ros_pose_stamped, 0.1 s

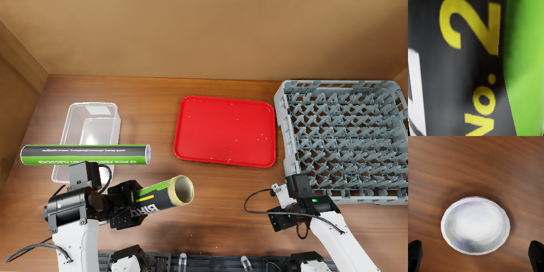R 158 -227 55, 1 0 -100, 35 -94 0, 85. L 167 224 210, 21 -43 -88, 97 24 11, 68. Camera 75 54 891, 41 0 -91, 3 -100 1
right_pose: {position: {x: 0.1578, y: -0.2266, z: 0.0545}, orientation: {x: -0.984, y: -0.177, z: -0.005, w: 0.000}}
right_gripper: {position: 0.0847}
left_pose: {position: {x: 0.1671, y: 0.2242, z: 0.2099}, orientation: {x: 0.609, y: 0.754, z: -0.104, w: 0.221}}
left_gripper: {position: 0.0682}

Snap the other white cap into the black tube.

right_pose: {position: {x: 0.1548, y: -0.2264, z: 0.0384}, orientation: {x: -0.983, y: -0.184, z: 0.004, w: 0.002}}
right_gripper: {position: 0.0849}
left_pose: {position: {x: 0.1670, y: 0.2241, z: 0.2097}, orientation: {x: 0.609, y: 0.754, z: -0.104, w: 0.221}}
left_gripper: {position: 0.0275}
